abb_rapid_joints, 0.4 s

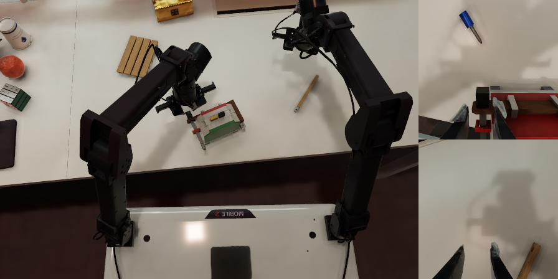R joints 11 122 112 -50 5 21, 525 -218 130, 47 0 -88, -16 -98 -9, 24. L joints -31 113 98 -72 -2 -53, 337 111 94, 1 0 -100, 38 -92 0, 27. Camera -36 55 902, 33 0 -95, -3 -100 -1
T_ROB_R: MoveAbsJ [11.0,122.0,111.7,-50.4,4.8,20.5], vmax, fine, tool0;
T_ROB_R: g_MoveTo 24.4;
T_ROB_L: MoveAbsJ [-30.5,113.4,97.9,-71.9,-2.5,-53.0], vmax, fine, tool0;
T_ROB_L: g_MoveTo 26.6;

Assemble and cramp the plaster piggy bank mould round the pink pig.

T_ROB_R: MoveAbsJ [5.0,130.8,125.6,-66.2,0.8,23.8], vmax, fine, tool0;
T_ROB_R: g_MoveTo 25.7;
T_ROB_L: g_MoveTo 27.6;
